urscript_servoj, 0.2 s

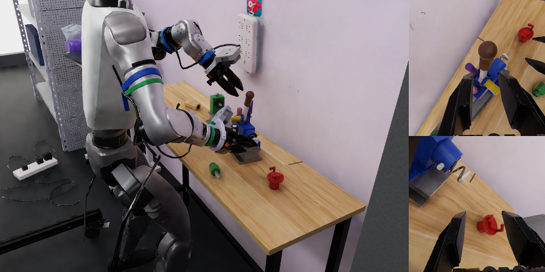R joints -15 -38 57 -8 18 33 -46, 289 -124 92, 90 0 -43, 32 -67 67, 43. L joints -48 26 -35 -22 -62 74 29, 307 -2 204, 60 -42 -68, -71 -67 -22, 28. Camera -87 -875 585, 28 83 -48, 95 -32 0
servoj([-0.2703, -0.6707, 0.9899, -0.1415, 0.3224, 0.5822, -0.8016]) # right
rq_move(116) # right
servoj([-0.8447, 0.4596, -0.6096, -0.3905, -1.0738, 1.2954, 0.5034]) # left
rq_move(166) # left

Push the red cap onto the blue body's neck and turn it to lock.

servoj([-0.2007, -0.5646, 0.7918, -0.1019, 0.4980, 0.4703, -0.8592]) # right
rq_move(94) # right
